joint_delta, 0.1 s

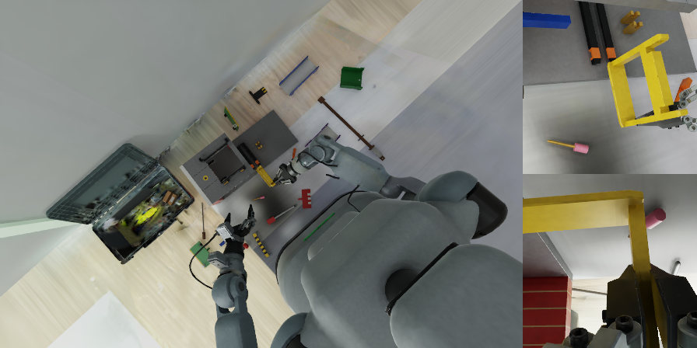R joints -74 79 17 85 147 -7 63, 278 15 76, 8 75 -66, -100 6 -5, 8. L joints 111 -35 -32 -123 -68 20 5, 296 169 265, 53 -57 -62, -28 -82 51, 101. Camera 294 68 1283, 4 -4 -100, -68 -74 0

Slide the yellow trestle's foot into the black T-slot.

R516506502466512497508492
